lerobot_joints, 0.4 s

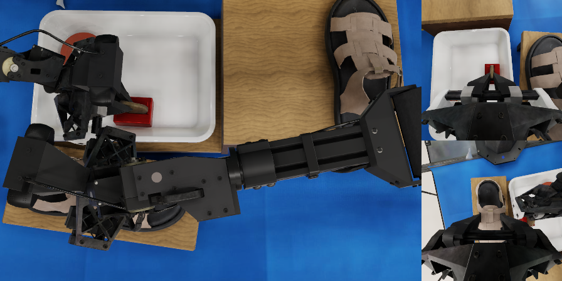R joints 11 47 -45 -10 63 24, -94 172 126, 8 45 -89, 98 -18 0, 48. L joints 13 -10 57 -55 11 66, 47 137 72, -1 -60 -80, -100 3 -1, 3. Camera -162 12 777, 21 -2 -98, 1 -100 2
{"right_j1.pos": 10.6, "right_j2.pos": 46.6, "right_j3.pos": -44.7, "right_j4.pos": -10.1, "right_j5.pos": 62.7, "right_j6.pos": 24.2, "right_grip.pos": 75, "left_j1.pos": 12.7, "left_j2.pos": -9.5, "left_j3.pos": 56.8, "left_j4.pos": -54.6, "left_j5.pos": 10.6, "left_j6.pos": 66.4, "left_grip.pos": 5}

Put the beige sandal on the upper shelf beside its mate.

{"right_j1.pos": 10.6, "right_j2.pos": 46.9, "right_j3.pos": -45.0, "right_j4.pos": -10.1, "right_j5.pos": 62.9, "right_j6.pos": 24.2, "right_grip.pos": 57, "left_j1.pos": 12.8, "left_j2.pos": -9.2, "left_j3.pos": 57.2, "left_j4.pos": -53.7, "left_j5.pos": 10.9, "left_j6.pos": 65.6, "left_grip.pos": 0}
